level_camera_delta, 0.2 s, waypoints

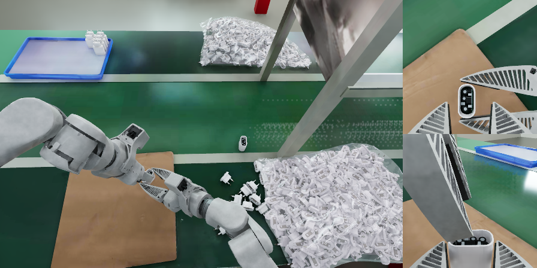R -148 730 273, -76 44 49, 54 0 84, 53. L -155 665 264, 14 97 22, 85 0 -53, 47. Camera 810, 3 85 53, 100 -4 0

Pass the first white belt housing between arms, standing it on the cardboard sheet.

R500500500500500500495 L500499502501500500499
